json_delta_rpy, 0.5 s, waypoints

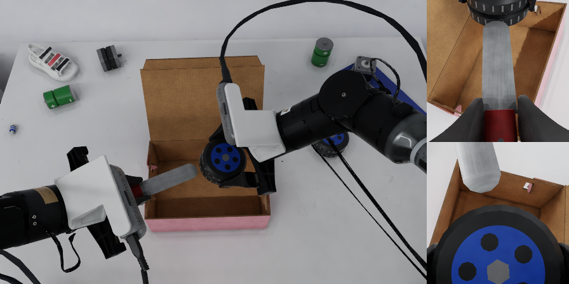R 275 -2 169, 0 70 -71, 97 18 19, 70. L 207 124 206, 46 -56 -69, -87 -43 -23, 21. Camera 5 1 706, 49 2 -87, 1 -100 -2

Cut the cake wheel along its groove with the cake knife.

{"right": {"position": {"x": -0.2, "y": -0.1, "z": -0.1}, "grip": 0.32}, "left": {"position": {"x": 1.4, "y": -3.2, "z": -8.6}, "rotation": {"roll": -1.6, "pitch": 0.0, "yaw": -1.2}, "grip": 0.00}}
